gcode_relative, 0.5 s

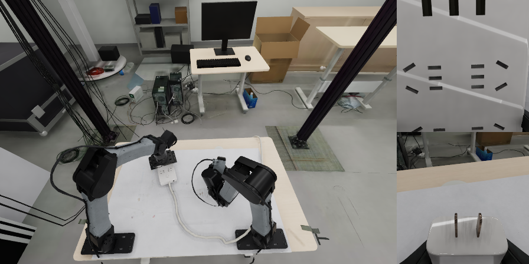R 340 -173 31, 92 -22 -31, -23 -97 2, 47. L 352 120 27, 21 5 -98, 30 -95 1, 85. Camera -104 -65 803, 66 0 -75, -2 -100 -1

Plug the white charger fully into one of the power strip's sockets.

T1 G91 G1 X-12.6 Y11.7 Z23.5 A2.8 B13.5 C0.1 S3.5
T2 G91 G1 X1.0 Y3.1 Z19.2 A-0.3 B-1.0 C-0.6 S43.6
